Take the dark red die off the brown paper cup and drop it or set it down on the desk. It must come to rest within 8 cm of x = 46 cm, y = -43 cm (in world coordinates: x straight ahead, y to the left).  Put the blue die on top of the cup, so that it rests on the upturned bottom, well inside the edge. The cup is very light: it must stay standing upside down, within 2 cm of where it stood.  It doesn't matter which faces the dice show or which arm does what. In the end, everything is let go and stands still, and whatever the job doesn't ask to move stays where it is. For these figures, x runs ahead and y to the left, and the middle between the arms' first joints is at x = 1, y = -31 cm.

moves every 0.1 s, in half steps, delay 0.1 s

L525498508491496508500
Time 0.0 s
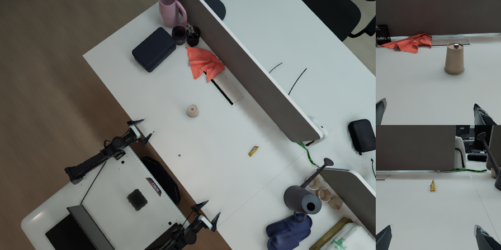C581 R535807187571504570570504429088 L444810297580509559559505419088

L548494517480492517500
L562478529479488519493
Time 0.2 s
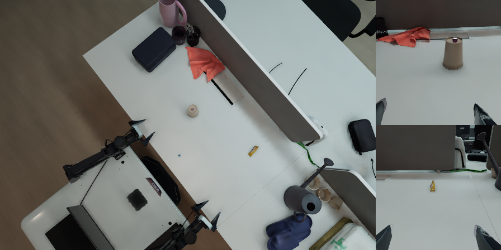C581 R535807187571504570570504429088 L447812297579518558558504419088

L567470533479484516493
L544482522487488510500
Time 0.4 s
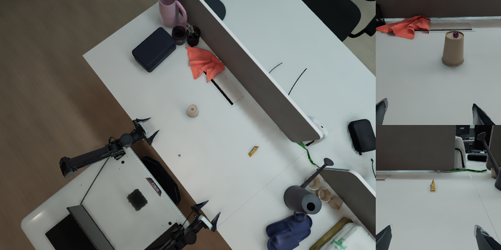C581 R535807187571504570570504429088 L453810300576528559561503421084

L543488521484488513488
L555492525478488520488
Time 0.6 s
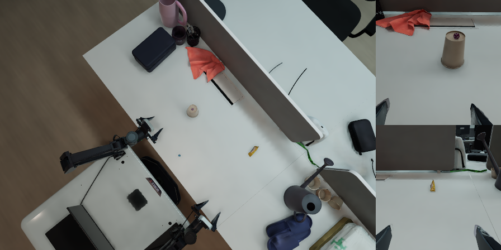C581 R535807187571504570570504429088 L458809301572534560563501423079

L543492521483490514493
L540500518481490516487
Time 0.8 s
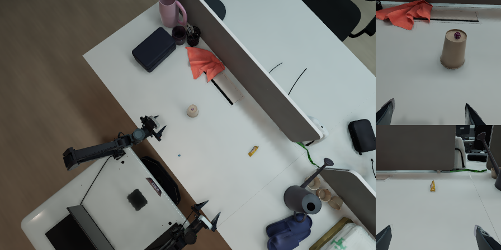C581 R535807187571504570570504429088 L464808304569543559565500424071

L552502523476488522488
L541496519483492517494
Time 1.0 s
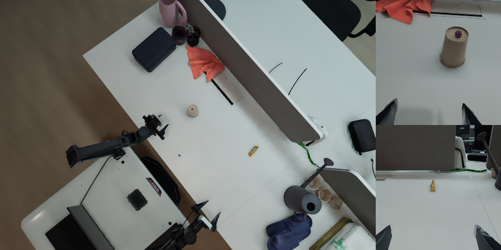C581 R535807187571504570570504429088 L468808305564550558567499426062

L540500518482490519488
L550504521476488525488
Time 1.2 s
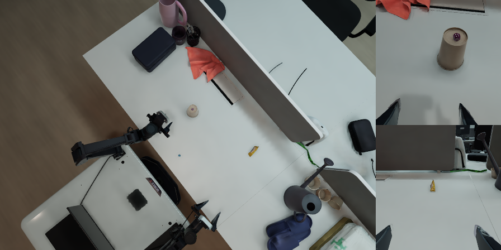C581 R535807187571504570570504429088 L473808307560557556569498428056

L538502517483490517493
L535506517482492519488
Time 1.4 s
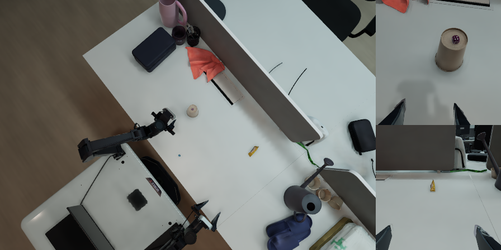C581 R535807187571504570570504429088 L478808309554565553572498430048

L550504521476490525489
L540502515481492516494
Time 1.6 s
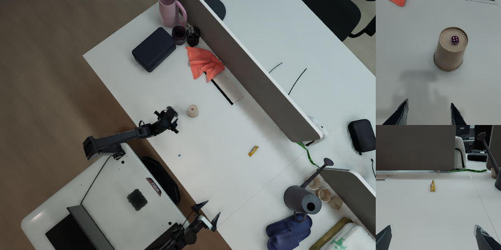C581 R535807187571504570570504429088 L483808311549571550573498432040

L534510516480492520485
L541508519478490523486
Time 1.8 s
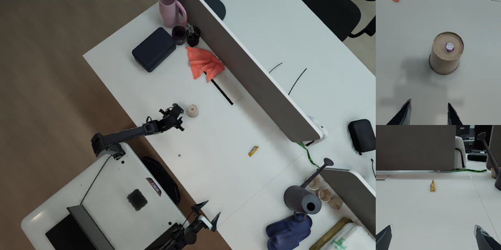C581 R535807187571504570570504429088 L488809312544577547575498434034

L537508515482492519492
L523512509482492519500
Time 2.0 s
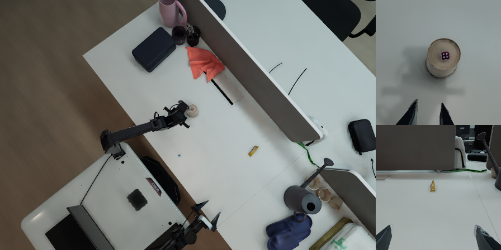C581 R535807187571504570570504429088 L493809315538582543577498436023

L524508512483494517500
L524508512484494515500
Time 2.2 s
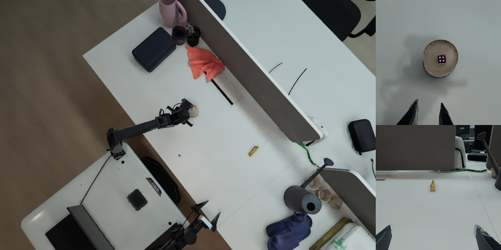C581 R535807187571504570570504429088 L496810316533586539578498438023

L513508509488494514500
L506504505492496512500
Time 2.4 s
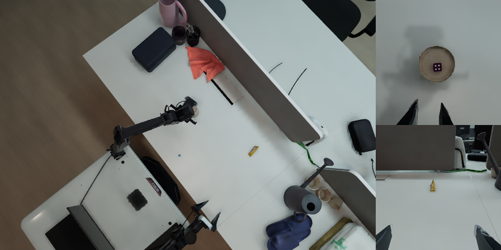C581 R535807187571504570570504429088 L499811317529589535579498439023

L505502504492496509500
L505504504494498508500
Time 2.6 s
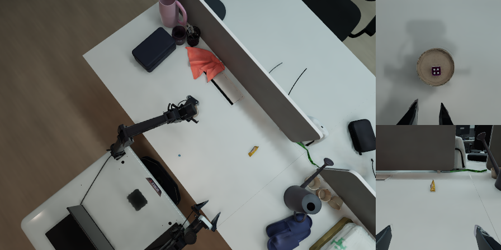C581 R535807187571504570570504429088 L501811318526590534580499440023

L505506504494498508500
L506504505495496509500
